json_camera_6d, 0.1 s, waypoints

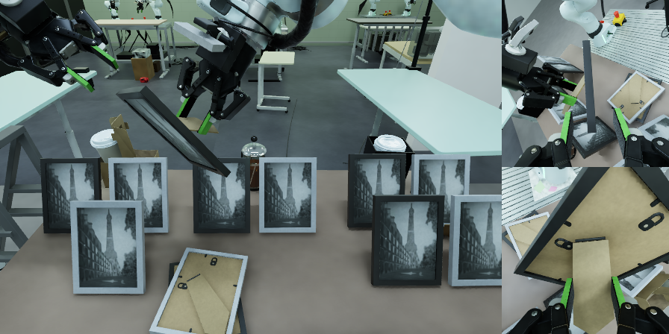R -105 -84 531, -52 82 23, -79 -57 23, 48. L -252 -156 478, 80 60 -3, -58 77 -27, 53. Camera 565, 0 -84 -54
{"right": {"position": [-0.105, -0.084, 0.531], "rotation": [-0.317, 0.067, -0.946, -0.793, -0.566, 0.226], "gripper": 0.048}, "left": {"position": [-0.252, -0.156, 0.478], "rotation": [0.142, -0.234, -0.962, -0.582, 0.766, -0.272], "gripper": 0.053}}

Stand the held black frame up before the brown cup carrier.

{"right": {"position": [-0.107, -0.090, 0.525], "rotation": [-0.299, 0.066, -0.952, -0.799, -0.563, 0.212], "gripper": 0.009}, "left": {"position": [-0.244, -0.158, 0.477], "rotation": [0.133, -0.227, -0.965, -0.581, 0.770, -0.262], "gripper": 0.052}}
